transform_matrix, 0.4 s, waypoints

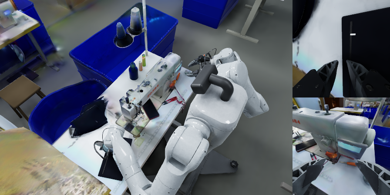R 250 -404 156, 76 31 -57, 37 -93 -2, 79. L 389 304 25, 32 13 -94, -86 -38 -34, 20. Camera -29 470 1091, 34 -47 -82, -82 -57 -1
right matrix: 0.537 0.373 0.757 0.250 0.202 -0.928 0.314 -0.404 0.819 -0.015 -0.573 0.156; gripper: 0.079
left matrix: 0.400 -0.859 0.319 0.389 -0.916 -0.379 0.129 0.304 0.010 -0.344 -0.939 0.025; gripper: 0.020

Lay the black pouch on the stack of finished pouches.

left matrix: 0.400 -0.860 0.317 0.388 -0.917 -0.379 0.127 0.304 0.011 -0.342 -0.940 0.017
